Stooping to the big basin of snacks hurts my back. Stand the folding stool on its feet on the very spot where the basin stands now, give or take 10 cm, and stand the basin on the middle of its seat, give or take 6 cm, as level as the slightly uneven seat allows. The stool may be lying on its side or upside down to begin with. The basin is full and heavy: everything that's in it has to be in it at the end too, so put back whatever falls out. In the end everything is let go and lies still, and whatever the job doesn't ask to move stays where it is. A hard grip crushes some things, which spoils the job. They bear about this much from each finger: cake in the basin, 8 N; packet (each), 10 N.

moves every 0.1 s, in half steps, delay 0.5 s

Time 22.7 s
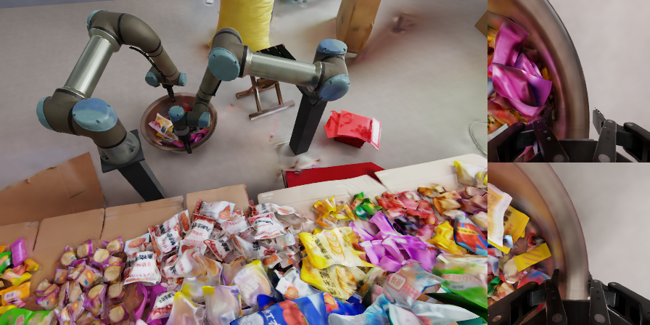C559 R380806562500600500465500594041 L418806459500600500535500406065

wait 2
L500488500
L500476500
L500466500
L497466501
L500468500
L497470501
L500472500
L498478499
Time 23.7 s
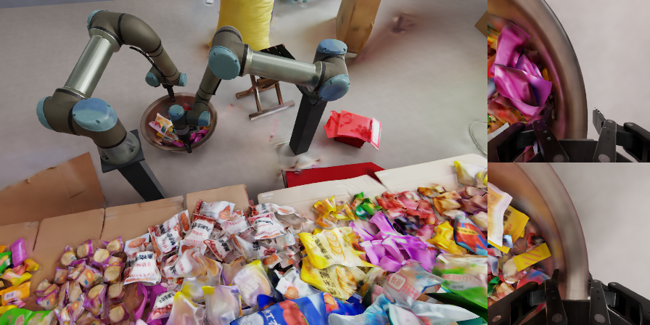C559 R380806562500600500465500594041 L418804459501600500535500406065

L500480500500500500522
L498482499500500500522
L498480499499500502521
L498482499499500502508
L498484499
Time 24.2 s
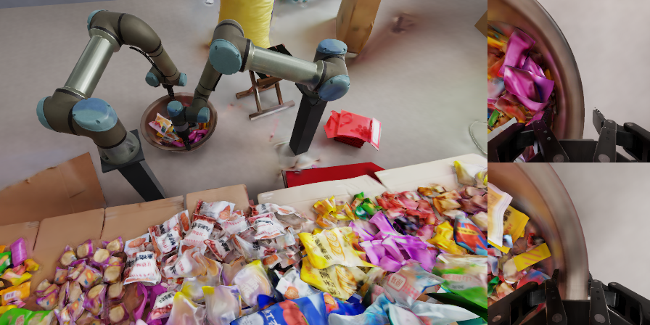C559 R380806562500600500465500594041 L418797459501600500535500406065

L497486501
L500486500
L500488500
L498488499
L498490499
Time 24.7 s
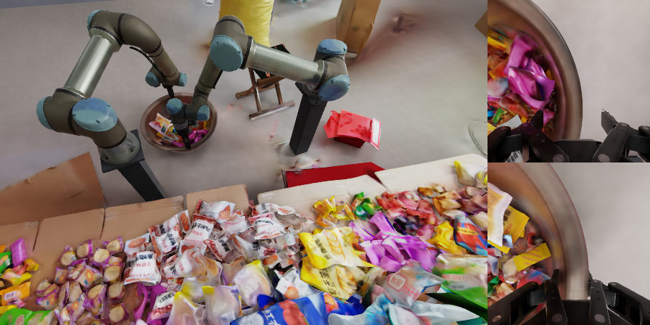C559 R380806562500600500465500594041 L418794459500600500535500406087

L498490499
L500492500
L498492499
L500492500
L498492499
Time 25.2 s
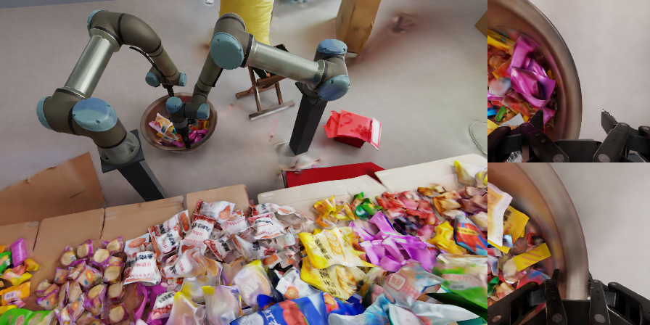C559 R380806562500600500465500594041 L418791459500600500535500406087

L498492499
L498492499
L498492499
L500492500
L498492499
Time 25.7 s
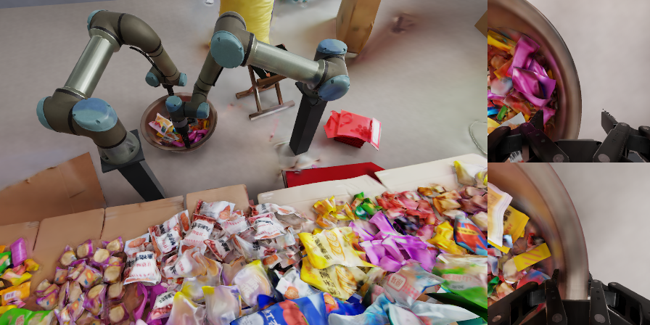C559 R380806562500600500465500594041 L418790459500600500535500406087

L498492499
L498492499
L498494499
hold
hold
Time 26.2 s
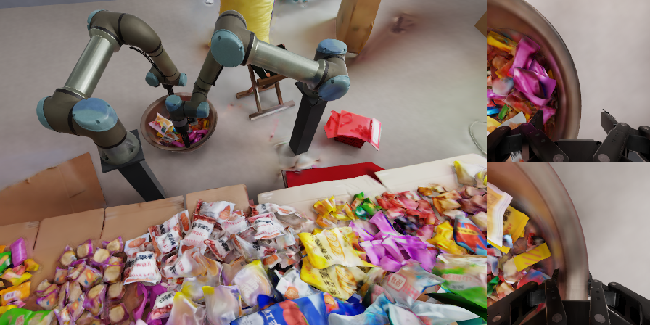C559 R380806562500600500465500594041 L418789459500600500535500406087

hold
L504484516496502499500
L514442555486510498500
L533384609471520497500
L558330650458528500500
L585296665450534506500
L608282657448538513500
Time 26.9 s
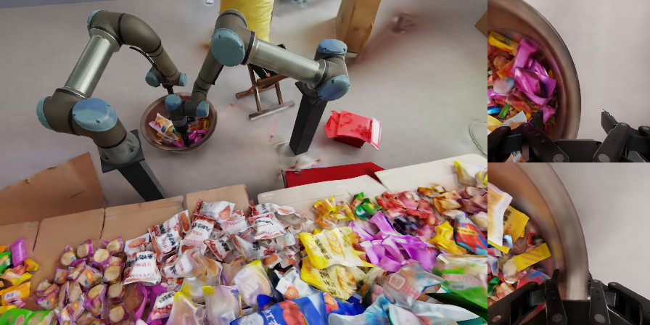C559 R380806562500600500465500594041 L418787460500600500535500406087

L621290631452540519500
L615314601457538522500
L594356567468532522500
L561408540481522515500
L526460517492510506500
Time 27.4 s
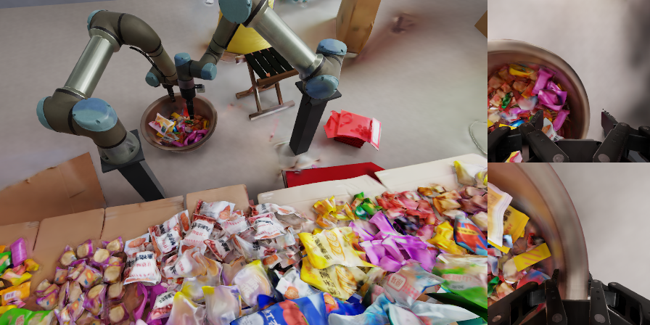C559 R380806562500600500465500594041 L430755487497596473517473405087

L507492504
hold
hold
hold
L499504510
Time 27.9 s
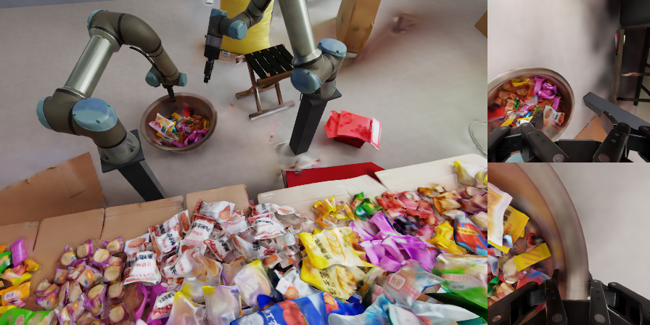C559 R380806562500600500465500594041 L451721505474584452500450413087

L497508543496504499500
L496518595494508498500
L500528649490514499500
L514536693488518498500
L534542730484522499500
L562550760481524500500
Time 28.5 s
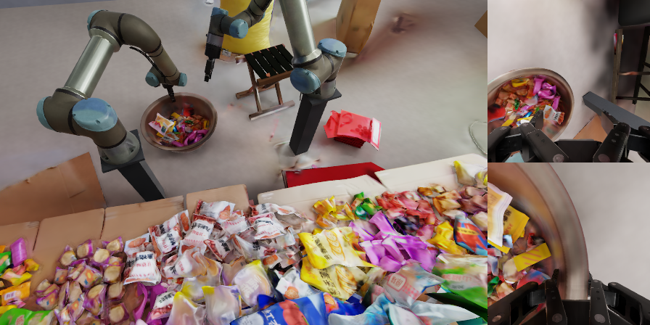C559 R380806562500600500465500594041 L452721507474583451499449414087

L595558781478528504500
L635562787477532507500
L597540681486522506500
L623542676485522508500
L663548691484528512500
